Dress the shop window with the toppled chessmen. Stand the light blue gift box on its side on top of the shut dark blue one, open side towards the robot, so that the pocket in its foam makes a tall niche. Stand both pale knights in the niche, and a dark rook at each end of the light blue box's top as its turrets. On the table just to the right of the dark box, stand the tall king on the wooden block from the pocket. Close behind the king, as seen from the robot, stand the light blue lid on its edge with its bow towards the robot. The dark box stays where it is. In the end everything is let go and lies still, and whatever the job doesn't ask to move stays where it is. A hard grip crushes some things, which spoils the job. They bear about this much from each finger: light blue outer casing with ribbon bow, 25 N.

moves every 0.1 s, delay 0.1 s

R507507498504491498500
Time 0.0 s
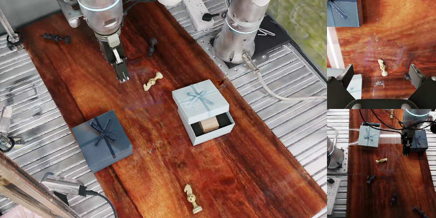C562 R467703390500600502549502413096e557552444

R513513496508483496500
R522518491512472493494
R525518489515464492494
R525518488516461490486
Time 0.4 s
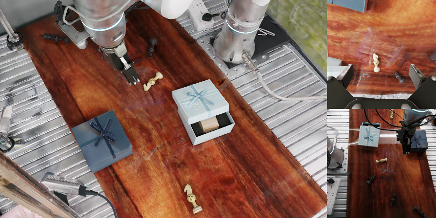C562 R472708390504599517574509433093e552553439

R525518488516460487491
R524517490516461484483
R523516489516462482491
R522516488515463480483
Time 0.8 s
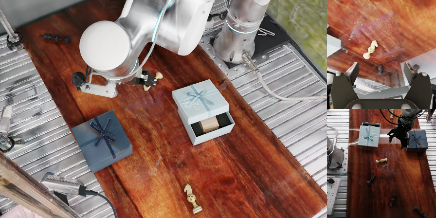C562 R481714388506590542599500487078e542559426

R523517487515464478492
R523517488515466476483
R524518488515468474492
R523518488515470471483
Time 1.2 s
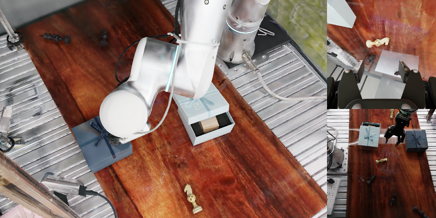C562 R490720386506576565587464535061e532569409

R523518488515472469491
R523518487515475468488
R523518487515477467500
R521516484513480466500
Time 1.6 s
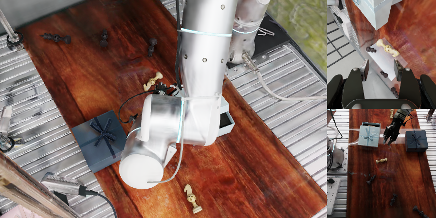C562 R499725385506555583540422549046e524586391

R520512483512482466500
R518514489508488476500
R520518497506493485500
R515515503503496493500
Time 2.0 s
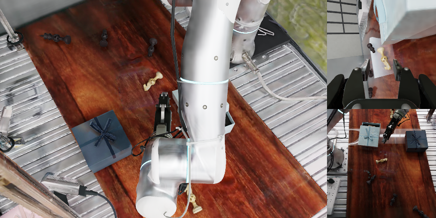C562 R507731382506539592494408540045e521604378

R511515502
R506509499
R503504499
R501502499
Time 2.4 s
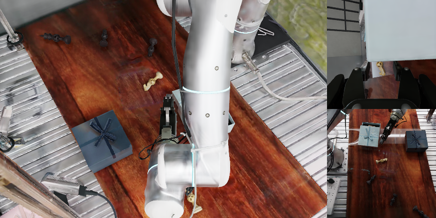C562 R510734383506537593490408537045e521608376

R501502499
hold
hold
hold
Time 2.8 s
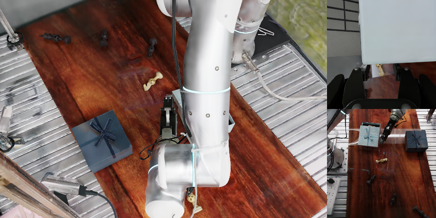C562 R511735382506537593490408538045e521608376

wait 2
R501502502501503499500
R502504505501505498500
R503504511502510497500
R504502515503514496500
R503502516503515496500
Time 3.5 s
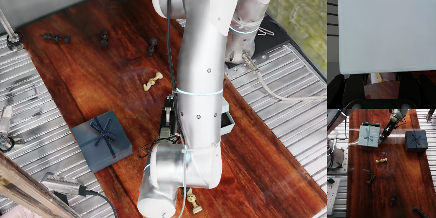C562 R514737384516536592489408538045e518611376

R504502514504514496500
R503498508504509496500
R501496503504504497500
R500495500503501499487
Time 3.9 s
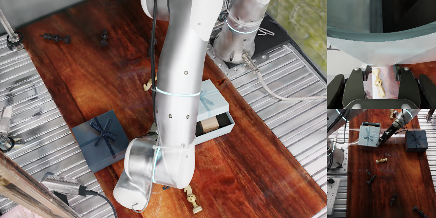C562 R515738389531530590490407535045e513615379

R500496500502500500487
R500496502502500500487
R499496502
R499497502
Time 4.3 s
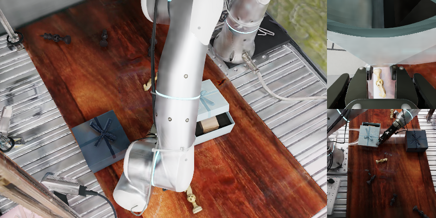C562 R516737388531528591490406533032e513617378

R500497502
R500497502
R500497502
R500497502
R500497502
R500497502
R499498502
hold
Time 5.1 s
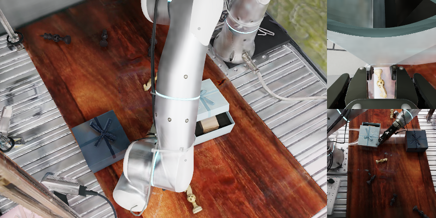C562 R516736389532528591489406532032e513617378

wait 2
R498492500
R497485500499500500500
R497479502
R498475506
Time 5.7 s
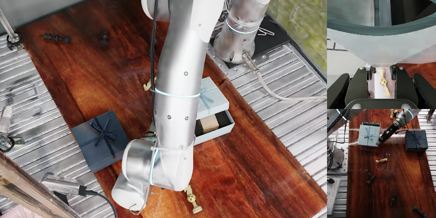C562 R515733389532528591490406533032e513615378

R495478508503494501500
R491483508506488502500
R486488505508482504500
R478488504509479505500
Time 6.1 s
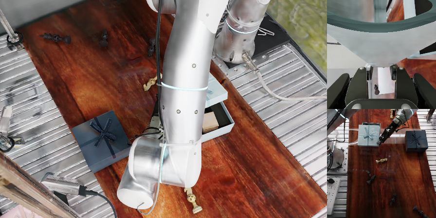C562 R510725392520524595490404527032e516610379

R464484498504481508500
R451481493500483510500
R444477492493485514500
R446477495488485516500
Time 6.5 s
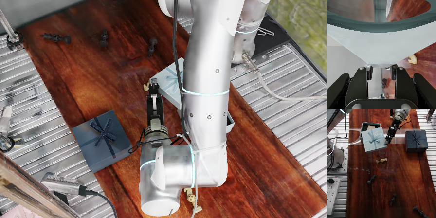C562 R493718390492522597497402521032e522605377

R450476501485486516500
R454477506484487517500
R458479509483488517500
R461482511482489517500
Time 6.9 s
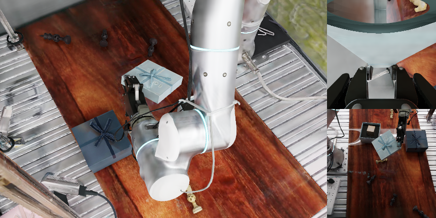C562 R471710387466537586516412544032e525586391

R461483514481490517500
R461484517481491516500
R459486520480494517500
R455489523480496517500
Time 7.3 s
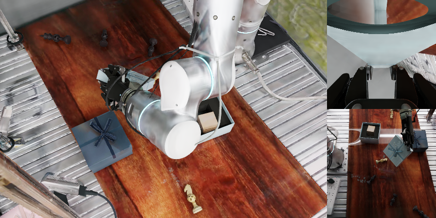C562 R453703387443549566529436572032e530569411

R451495523480501516500
R450499522479506515500
R445499512481512514500
R442498505482518513500
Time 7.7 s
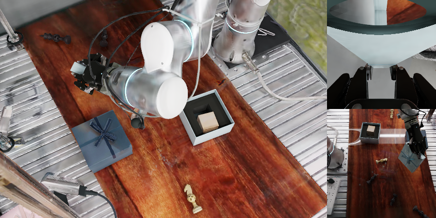C562 R433701393433552553544470585032e532564423

R447498490484522510500
R455496485486525507500
R464495483489525505500
R471496485490524503500
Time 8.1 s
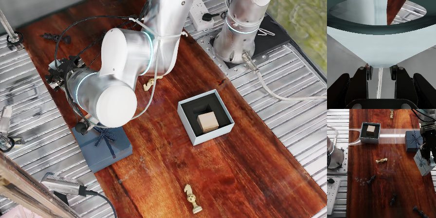C562 R416701394446556563573492568032e523571417

R482504489492519502500
R490509491494514502500
R503519494497508501500
R508524496499503500500
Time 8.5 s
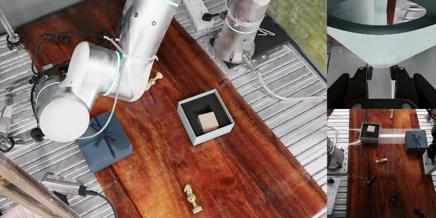C562 R412704392462561570588500548032e516580408

R509521497
R506516495499500500500
R502509494
R500504496
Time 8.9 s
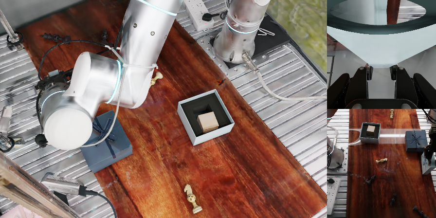C562 R415711391464561570589500546032e515583406

R500502498
R499502498
R500501499
hold
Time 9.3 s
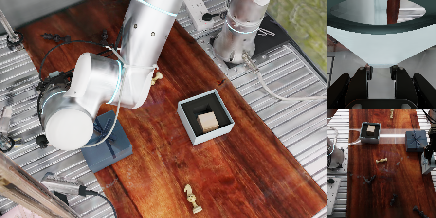C562 R415712390463562570589500546032e515583406

hold
R499500498
R499500498
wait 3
R500500500
R500500501
hold
R500501502
R499501502
R499502502
R499503501
R500503501
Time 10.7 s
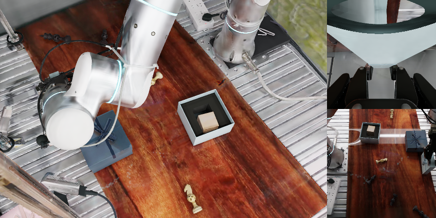C562 R415712390463562569589501546032e515583406

R500504501
R500504500
R500504501
R500500500
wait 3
R500500501500500500514
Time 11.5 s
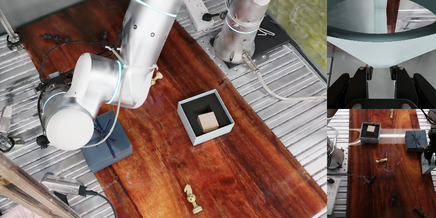C562 R415713391463562569589501547032e515583406

R500500501500500500514
R500500500500500500514
hold
R501492494499500501500
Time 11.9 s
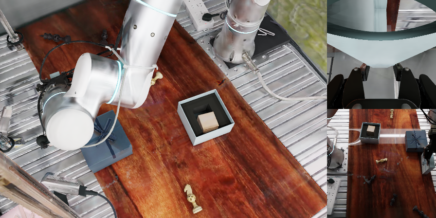C562 R415713391463562570589501547046e515583406

R502485488
R507469481497497501500
R512459477495494500500
R524462488492485494500
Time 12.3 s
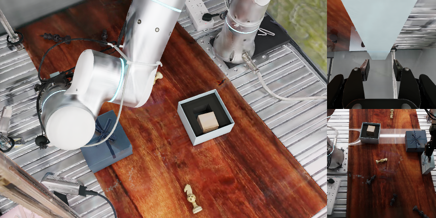C562 R416705386461563567587502549046e519578409

R532472500490477489500
R544487514492472488500
R552502512493468487500
R564520508496465487506
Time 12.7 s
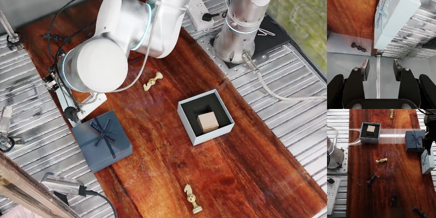C562 R426695381451578540564500577046e534561430

R567527507498464489506
R571537505501462489509
R571542503502462490500
R569543499503463492506
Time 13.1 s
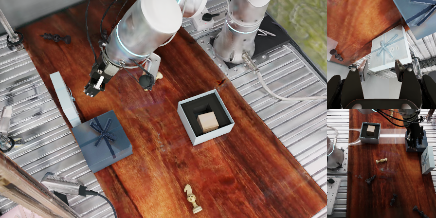C562 R450703376449586508511497599053e550553446

R565542499503464493500
R563538493504463493506
R559533489505463494500
R561524485506460496506
